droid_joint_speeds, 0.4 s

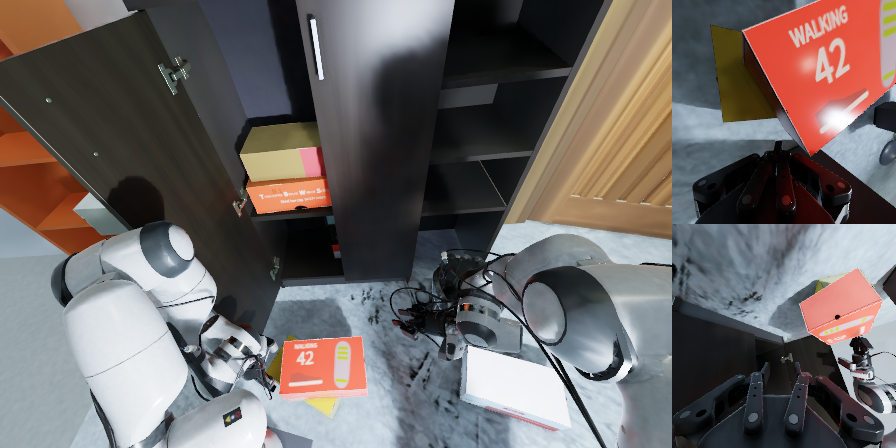R joints 7 38 8 -132 111 128 22, 458 -6 304, 20 85 -49, -92 33 20, 44. L joints 41 42 -12 -155 -44 174 91, 183 387 182, -19 -36 -91, -21 -89 40, 0. Camera 48 2 1218, 64 25 -73, 24 -96 -12

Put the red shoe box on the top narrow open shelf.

[-0.02, 0.20, -0.02, -0.16, 0.30, -0.27, -0.89, 0.45, 0.00, 0.00, 0.00, 0.00, 0.00, 0.00, 0.00, 1.00]
